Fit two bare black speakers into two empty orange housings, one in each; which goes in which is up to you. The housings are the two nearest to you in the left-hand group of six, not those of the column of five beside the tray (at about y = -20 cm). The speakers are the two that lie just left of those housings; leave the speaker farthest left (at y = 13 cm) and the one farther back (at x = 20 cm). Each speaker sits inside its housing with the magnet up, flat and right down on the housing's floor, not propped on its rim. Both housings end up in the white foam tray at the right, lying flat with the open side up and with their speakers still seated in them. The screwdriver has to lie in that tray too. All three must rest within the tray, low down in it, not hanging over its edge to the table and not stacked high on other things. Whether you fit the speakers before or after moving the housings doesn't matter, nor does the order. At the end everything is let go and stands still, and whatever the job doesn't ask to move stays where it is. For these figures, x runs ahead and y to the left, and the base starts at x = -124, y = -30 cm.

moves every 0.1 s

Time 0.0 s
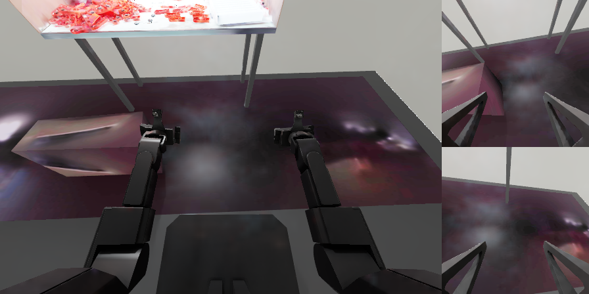C560 R573632348507554584599486500098e580606230 L439629347490552585599516502099e433606230

R500500489 L494489499495499499460 B500500499
R499498479 L491477501491499498460
R498499468 L484459505493499498460
R498498465 L477449509494499499471
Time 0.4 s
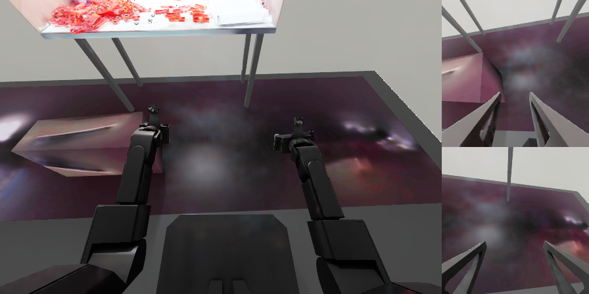C560 R571633339506555583599486502098e580606222 L435625344490568573599513501044e430605232

R500495468 L478449509494499499487
R502493469 L480454507493499498500
R502493468 L481455506492499498500
R502493469 L480455506492499499500
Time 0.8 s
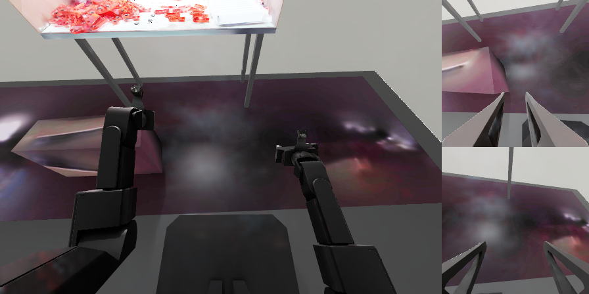C560 R571633325506556583599486502098e580605209 L428612344491580559599510501035e423601241

R503494469 L480455507493499499500
R503494468 L480456506492499499500
R503494468 L480458505492499498500
R503495468 L480458506492499498500e397413526
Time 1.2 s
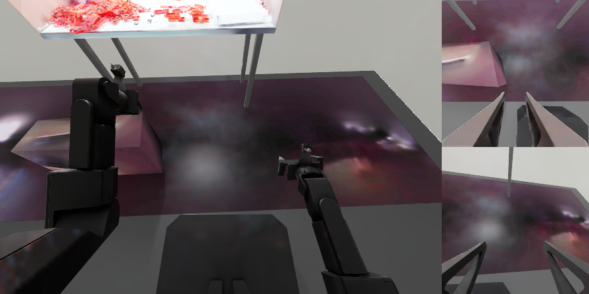C560 R571633312507556583599486501098e581602196 L423598345499588547600500503036e410589252

R503494468 L471461500488502507500e394391526
R502494469 L471462499487502508500
R502495469 L480463501488502503500
R502494469 L485468501487501500500
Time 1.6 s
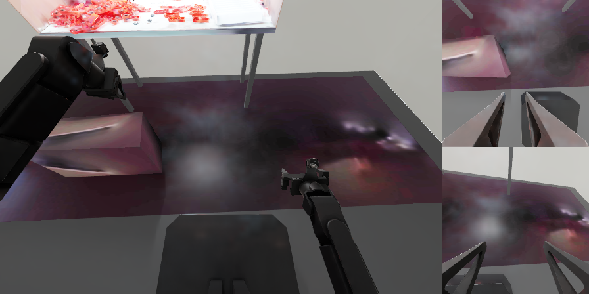C560 R571633301506555583599486502098e581598185 L416585344499594533600501499036e383556260

R502495468 L474469500488499503500
R501496469 L471466501489498502500
R501495473 L476472500489498501500
R501495477 L478476501491498502500
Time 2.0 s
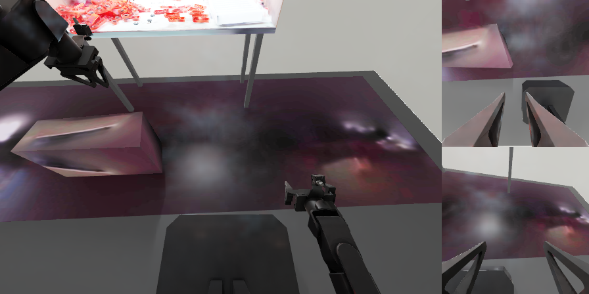C560 R572633287507555583599486502098e581592173 L409572344499599515600501499036e377527265

R501495482 L481480499493498501500
R501496488 L485487499495498501500
R501496491 L487489499496499500500
R501496492 L490490499496499500500
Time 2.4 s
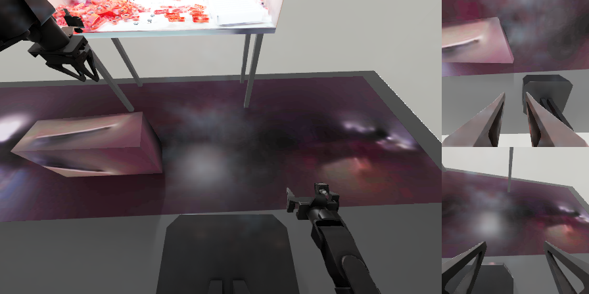C560 R572632282507555583599485502098e581588168 L405568343499600507600501499036e378516266

R501496492 L489488500497498501500e502475501
R501496493 L491489500497499500500
R501496494 L490490500497499500500
R501496494 L492493499497498499500
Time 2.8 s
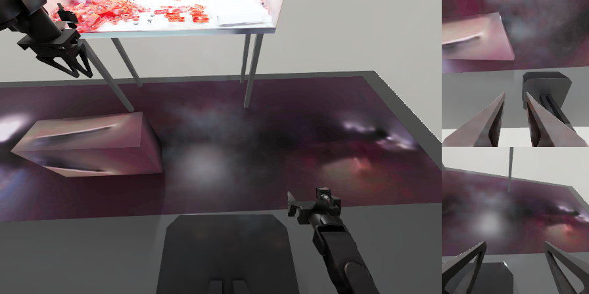C560 R572632279506555583599485502098e581586165 L403565343500600502600500499036e378509267

R501497493 L492491500498499500500
R500496496 L496491501
R500496498 L497495501e503486501
R500496501 L499497500e503489502
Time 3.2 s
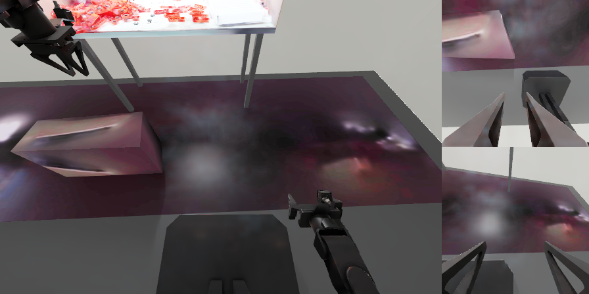C560 R572632278506555583599485502098e581585164 L402563342500600500600500500036e379506267

R501496501 L497496500
R501497501 L500497501
R501497501 L500497501
R500497501 L500497501
R500497501 L500497501
R500497501 L500498501
R500497501 L499497501
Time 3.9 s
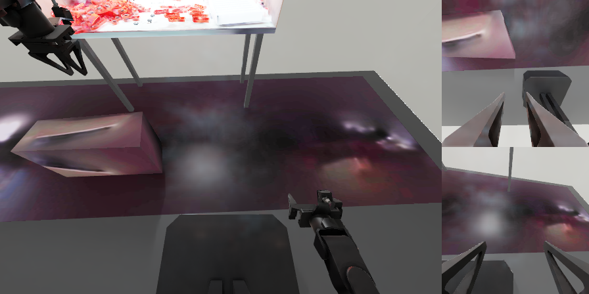C560 R572632278507555583599485502098e581585164 L401563342500600501600500500036e379504267

R500497501 L499498501
R500497500
R500498500
hold
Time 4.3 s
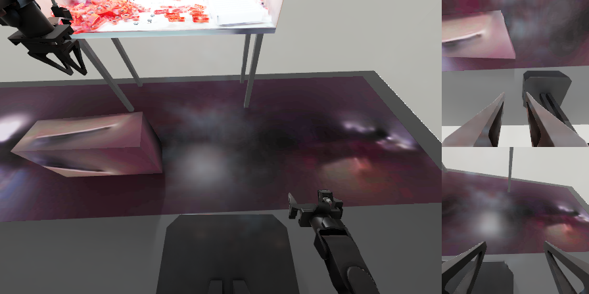C560 R572632278506555584599486502098e581585164 L401563343500600501600500500036e379504268

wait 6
B505500500
B510499500
B515499500
B519499500
B521498500
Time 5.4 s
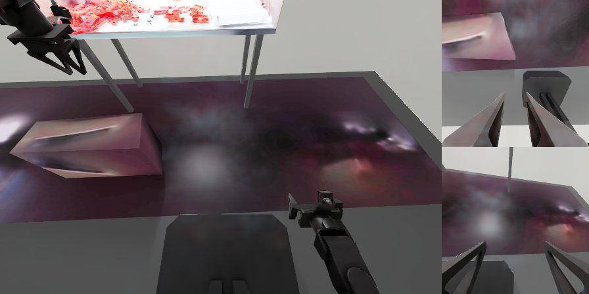C560 R571629279508555583599486500098e577582165 L401560347500600501600500498036e378501272

B521498500
B521498500
B521498500
B521498500
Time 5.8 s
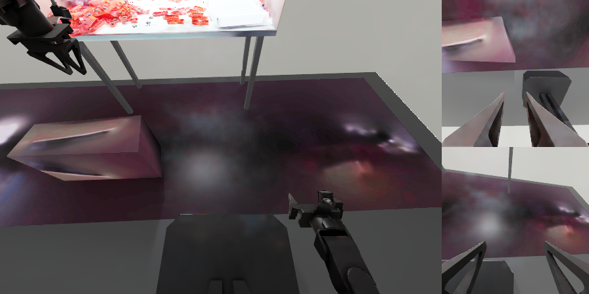C560 R570632279507555583599486501098e578585165 L400562346500600501600500499036e377504271

B521497500
B521497500
B521497500
B520497500
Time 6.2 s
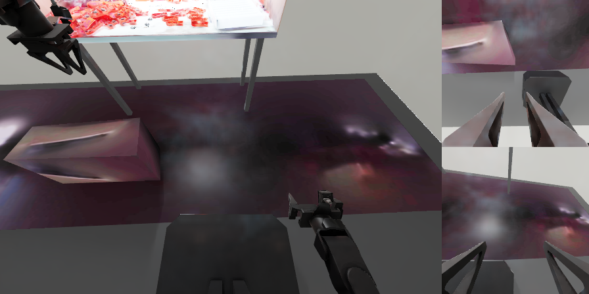C560 R571629279507555583599486501098e579582165 L400560345500600501600500499036e378502270

B520497500
B520497500
B521497500
B521498500
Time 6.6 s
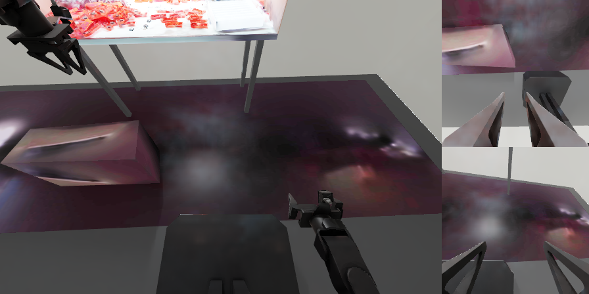C560 R572630279507555583599486501098e581583165 L401561344500600501600500500036e379503269

B521498500
B521498500
B521497500
B521497500
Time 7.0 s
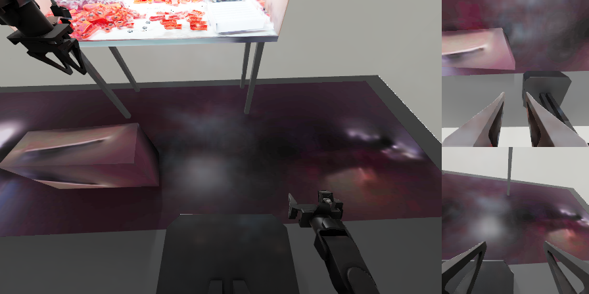C560 R571633279507555583599486501098e579586165 L401563346500600501600500499036e378505270

B521497500
B520497500
B520497500
B520497500
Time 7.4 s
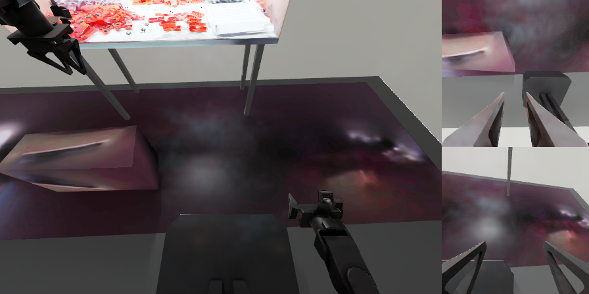C560 R574633279507555583599486501098e581586166 L403564346500600501600500499036e381506271

B520498500
B521498500
B521498500
B521497500
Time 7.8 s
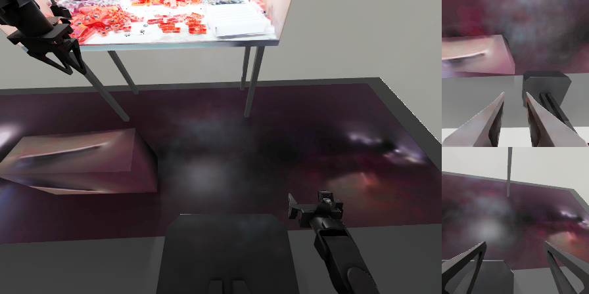C559 R575630281507555583599486501098e583583167 L404561347500600501600500499036e382502272

B521497500
B521497500
B521497500
B521497500
